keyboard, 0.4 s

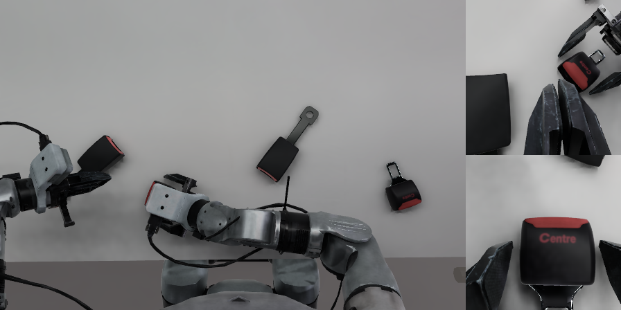R -142 708 12, -73 63 27, 35 0 94, 68. L -226 639 42, 79 56 24, 47 -31 -83, 0. Camera 721, -1 99 13, 100 1 0

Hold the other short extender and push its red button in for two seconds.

R> x57 L> d12 r3 s11 k4 e3 l4
